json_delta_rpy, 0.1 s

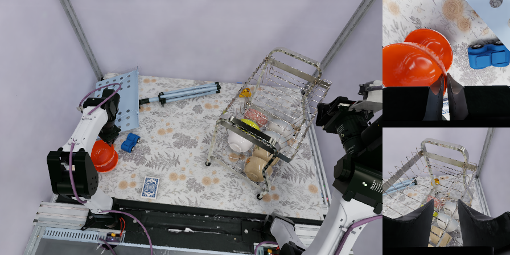R 272 -349 476, 99 -1 -12, -2 -100 -5, 40. L 273 361 129, 3 38 -92, 83 -53 -19, 4. Camera -123 6 954, 52 2 -85, 8 -100 2

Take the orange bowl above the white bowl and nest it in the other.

{"right": {"grip": 0.46}, "left": {"position": {"x": -0.5, "y": 1.2, "z": -11.0}, "grip": 0.00}}
